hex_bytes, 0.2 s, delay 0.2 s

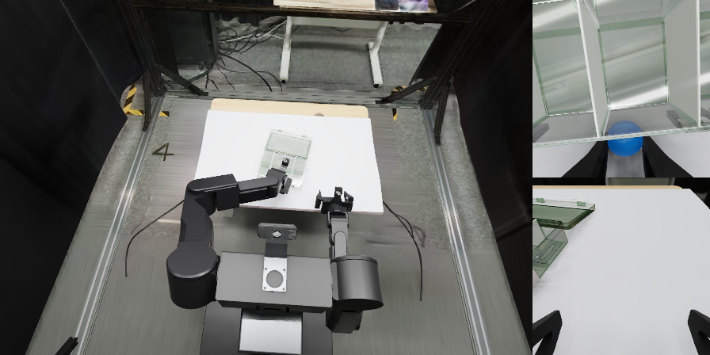R 281 1194 590, 4 39 92, 100 -1 -4, 99. L 66 1237 638, 10 97 23, 93 -1 -37, 27. Camera 1251, 1 87 49, 100 -1 0

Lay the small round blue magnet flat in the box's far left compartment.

80080080080080080001D8107EA7668038038EDD48
